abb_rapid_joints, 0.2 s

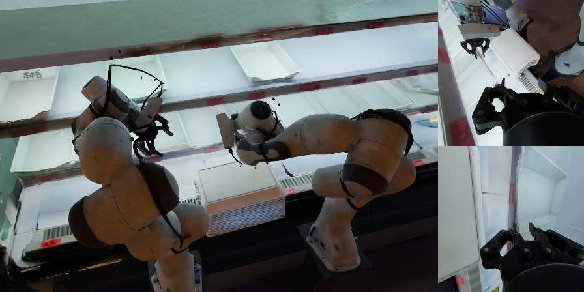R joints -13 -36 59 -156 23 165 112, 415 -26 282, 61 7 -79, 79 5 61, 40. L joints -13 -41 25 -145 -20 95 -41, 306 263 378, -10 -60 -79, -77 55 -32, 88. Camera -560 295 1135, 72 -19 -67, -26 -97 0
T_ROB_R: MoveAbsJ [-13.3,-36.1,58.6,-156.4,22.9,165.5,112.2], vmax, fine, tool0;
T_ROB_R: g_MoveTo 39.8;
T_ROB_L: MoveAbsJ [-13.0,-41.4,25.1,-144.6,-19.7,95.2,-41.0], vmax, fine, tool0;
T_ROB_L: g_MoveTo 88.3;

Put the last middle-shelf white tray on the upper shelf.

T_ROB_R: MoveAbsJ [-12.9,-36.5,58.0,-156.8,23.0,165.5,111.7], vmax, fine, tool0;
T_ROB_R: g_MoveTo 39.9;
T_ROB_L: MoveAbsJ [-13.0,-41.4,25.1,-144.7,-19.5,95.3,-41.0], vmax, fine, tool0;
T_ROB_L: g_MoveTo 87.6;
